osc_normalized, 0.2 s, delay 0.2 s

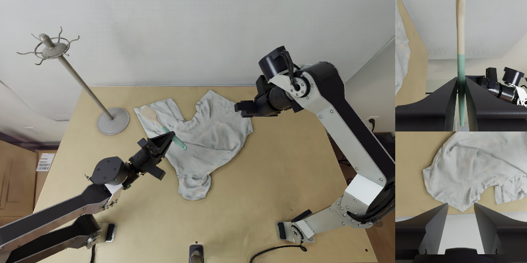R 341 -169 241, 30 20 -93, -15 98 16, 41. L 271 78 231, 71 -71 5, -3 3 100, 8. Camera 41 3 702, 46 -1 -89, 0 -100 1

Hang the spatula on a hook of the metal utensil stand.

[0.013, -0.066, 0.001, 0.005, -0.013, -0.044, 0.03, 0.026, 0.143, 0.047, -0.093, -0.005, 0.115, 1.00]
